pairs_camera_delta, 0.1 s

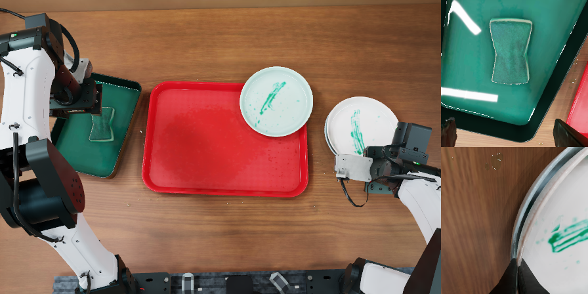R 351 47 887, 3 -4 100, 5 -100 -5, 3. L -305 -78 825, 1 34 94, 100 -5 1, 71. Camera 898, -1 -32 -95

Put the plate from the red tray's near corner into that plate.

R: position x=+0 y=+0 z=+0 grip=+24 | L: position x=+0 y=+0 z=+0 grip=+1
